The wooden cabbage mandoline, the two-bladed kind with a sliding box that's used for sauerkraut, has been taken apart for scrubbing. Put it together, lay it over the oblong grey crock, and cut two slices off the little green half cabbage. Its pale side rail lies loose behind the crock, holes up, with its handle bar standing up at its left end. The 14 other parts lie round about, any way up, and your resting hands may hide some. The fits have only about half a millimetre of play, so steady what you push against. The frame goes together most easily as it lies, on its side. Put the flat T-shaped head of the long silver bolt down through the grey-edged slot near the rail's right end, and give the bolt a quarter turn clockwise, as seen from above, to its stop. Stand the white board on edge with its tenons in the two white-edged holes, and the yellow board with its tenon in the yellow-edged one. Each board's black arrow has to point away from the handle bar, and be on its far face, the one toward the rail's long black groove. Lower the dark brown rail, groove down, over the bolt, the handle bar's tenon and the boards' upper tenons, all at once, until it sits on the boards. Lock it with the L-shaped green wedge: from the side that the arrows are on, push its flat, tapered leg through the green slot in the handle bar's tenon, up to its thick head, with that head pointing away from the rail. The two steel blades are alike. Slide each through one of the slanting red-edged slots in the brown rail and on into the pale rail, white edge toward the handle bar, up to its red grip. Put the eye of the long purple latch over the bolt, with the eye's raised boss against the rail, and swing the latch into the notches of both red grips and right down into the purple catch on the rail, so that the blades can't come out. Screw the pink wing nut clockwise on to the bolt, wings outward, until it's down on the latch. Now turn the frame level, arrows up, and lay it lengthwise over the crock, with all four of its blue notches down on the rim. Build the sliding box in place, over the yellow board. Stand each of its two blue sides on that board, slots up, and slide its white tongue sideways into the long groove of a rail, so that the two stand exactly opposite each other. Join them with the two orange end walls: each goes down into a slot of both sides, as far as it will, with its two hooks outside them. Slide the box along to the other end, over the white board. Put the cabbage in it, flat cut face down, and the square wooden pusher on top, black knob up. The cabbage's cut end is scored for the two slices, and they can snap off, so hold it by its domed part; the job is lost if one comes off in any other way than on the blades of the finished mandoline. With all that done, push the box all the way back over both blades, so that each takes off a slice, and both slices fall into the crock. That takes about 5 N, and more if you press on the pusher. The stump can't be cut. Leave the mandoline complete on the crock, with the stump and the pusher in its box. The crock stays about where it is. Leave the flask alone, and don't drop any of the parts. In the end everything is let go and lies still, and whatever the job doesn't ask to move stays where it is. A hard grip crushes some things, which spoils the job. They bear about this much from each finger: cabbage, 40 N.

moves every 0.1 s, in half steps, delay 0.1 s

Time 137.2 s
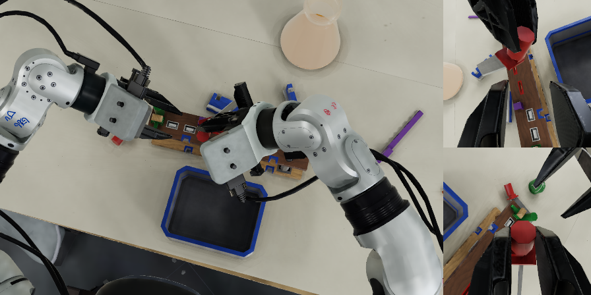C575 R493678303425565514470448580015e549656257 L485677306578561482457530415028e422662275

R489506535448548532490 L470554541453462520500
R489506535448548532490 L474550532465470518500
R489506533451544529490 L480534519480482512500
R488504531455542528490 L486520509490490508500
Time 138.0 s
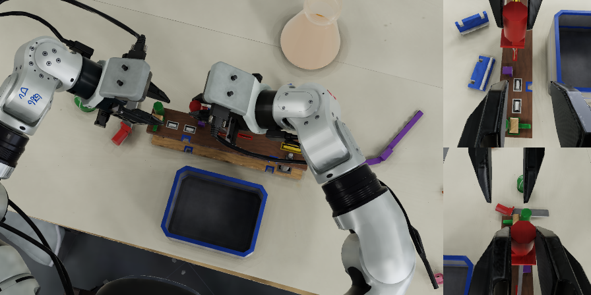C575 R490683313417551522525499597015e543660261 L481686312575564481475501403028e426663278

R496488501 L494506501
R498488500 L494504501
R496490499 L496502501
R496490499
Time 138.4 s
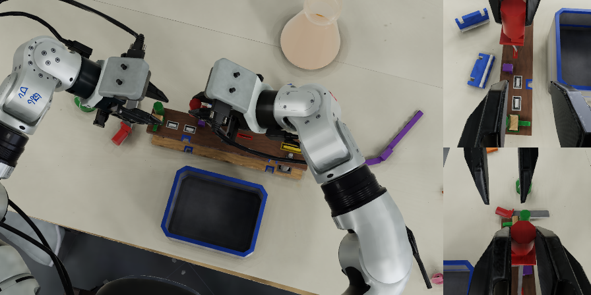C575 R490682314417550523527501596015e543661261 L480687312574564481476500403028e426663278

R496492499
R498494498
R498496500
hold
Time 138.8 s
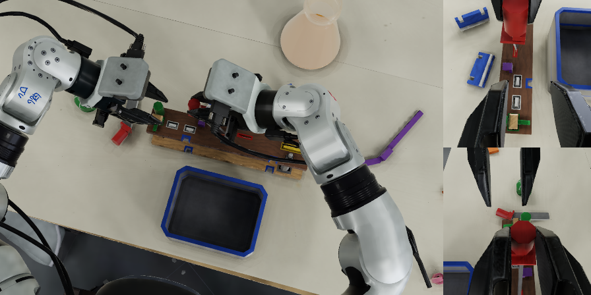C575 R489682313416550523526500596015e543661261 L480687313574564481476499403028e426663278

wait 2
R502502502
R502506502498500498490
R502510502
R504512501497502497490
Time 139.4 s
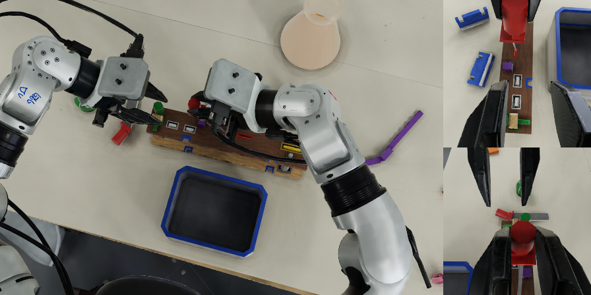C575 R490682314416550523526500596015e543661261 L480687313574564482476499403028e426663278

R502512498
R502512498
R503512497
R506514499
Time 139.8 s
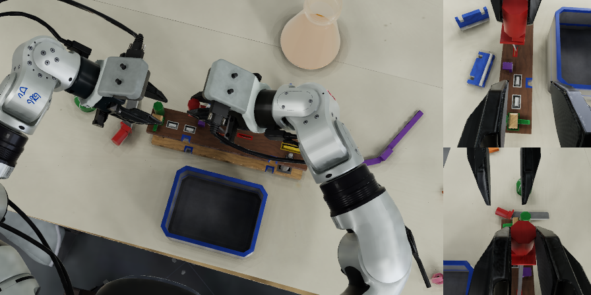C575 R489682314417550523526500597015e543661261 L480687313574564482476499403028e426663277

R506514499
R506512501
R506510501
R506510501
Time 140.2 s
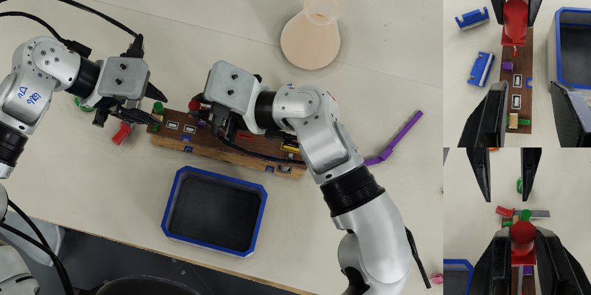C575 R490683314417551523526500597015e543661261 L480687313574564482476499403028e426663277

R506510501
R504510501
R502508502
R498504502
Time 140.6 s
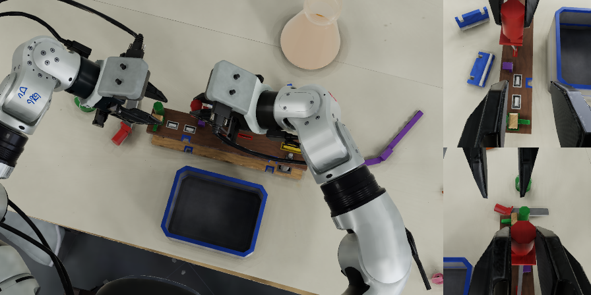C575 R490684314417551523527500596015e543662261 L480687313574564482476499403028e426663277

R495504503
R492502502
R490500500
R488500501
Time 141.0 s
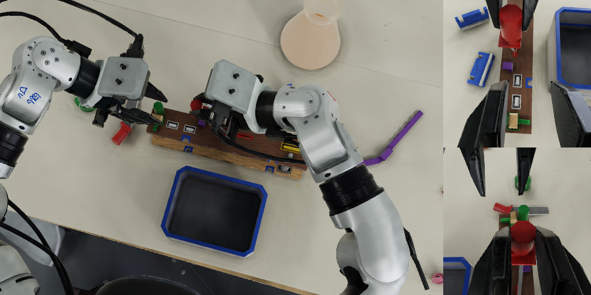C575 R490685314417551523527501596015e543662261 L480687313574564482476499403028e426663277

R490500500
R494498499
R496498501
R496498501
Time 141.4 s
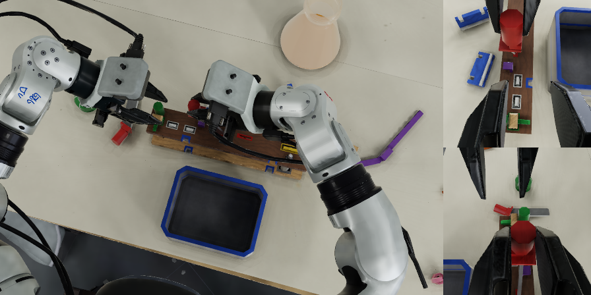C575 R489685314417551523527501596015e542662262 L480687313574564482476499403028e426663277

R496498501
R496498499
hold
hold
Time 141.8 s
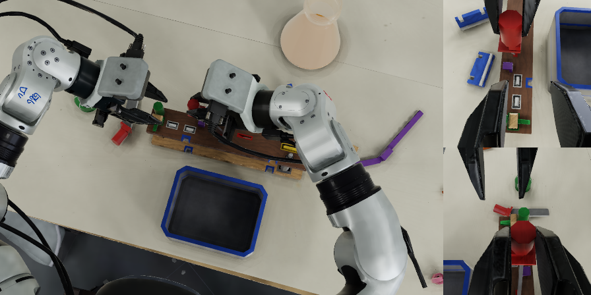C575 R489685314417551523527501596015e542662262 L480687313574564482476499403028e426663277

hold
hold
R500500498498496500490
R502502498498494500490
R504504499
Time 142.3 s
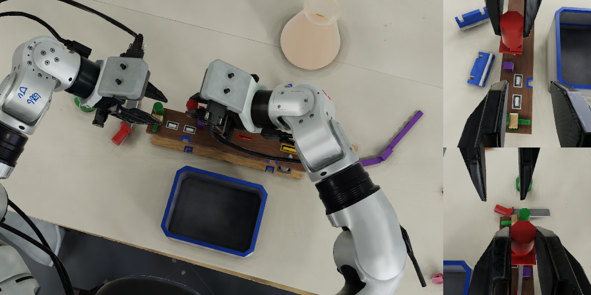C575 R489685314417551522526501597015e542662262 L480687313574564482476499403028e426663277

R504506499
R504506499
R504506499
R506510499498502500490
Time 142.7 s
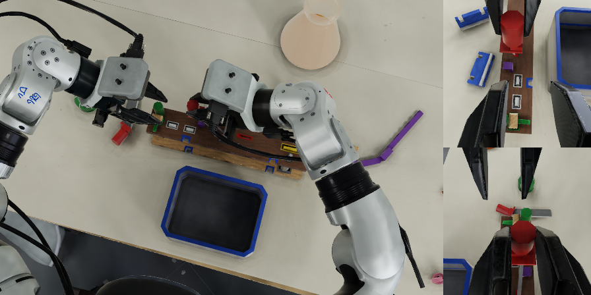C575 R489685314417551521524501597015e542662262 L480687313574564482476499403028e426663277

R506512499500506500490
R506510499
R506506499
R506502499
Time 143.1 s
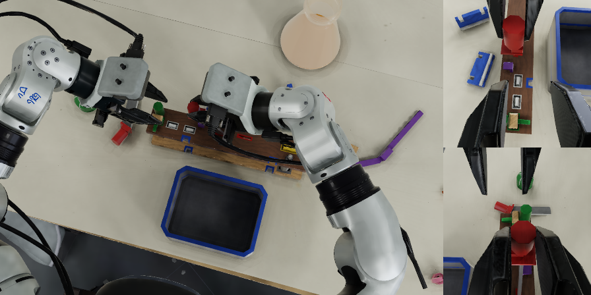C575 R489686314417552522526500597015e542663262 L480687313574564482476499403028e426663277

R506502499
R506502499
hold
hold
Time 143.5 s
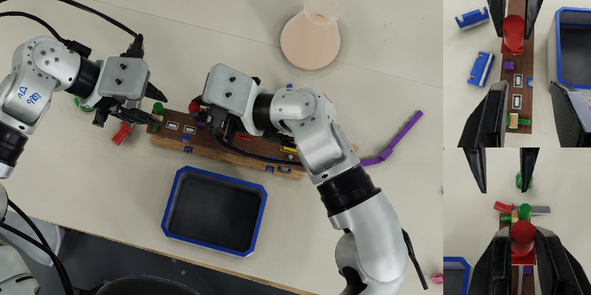C575 R489687314417551523526500596015e543663261 L480687313574564482476499403028e426663277

hold
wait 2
R506512499
R512524497498498498490
R514530497
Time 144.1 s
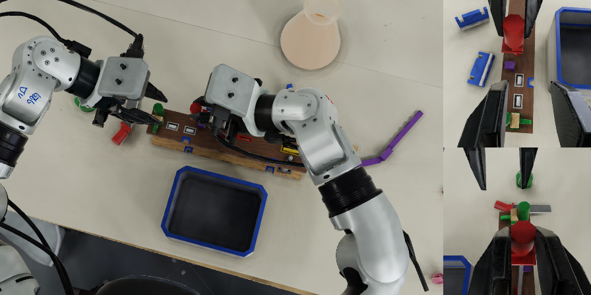C575 R490687314417551523527501596015e543664261 L480687313574564482476499403028e426663277

R516536497
R514538497501498494490
R514534497
R516534497
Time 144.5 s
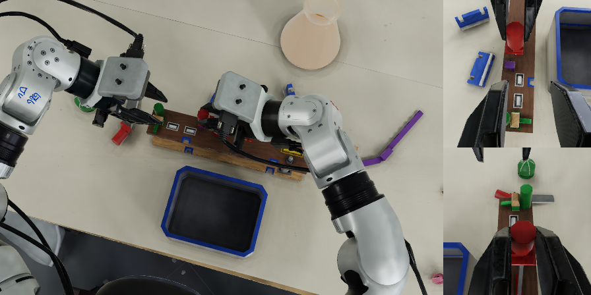C575 R492693313417552521526502596015e544666260 L480687313574564482476499403028e426663277

R514534497499498496490
R510526500
R510524500
R508526498
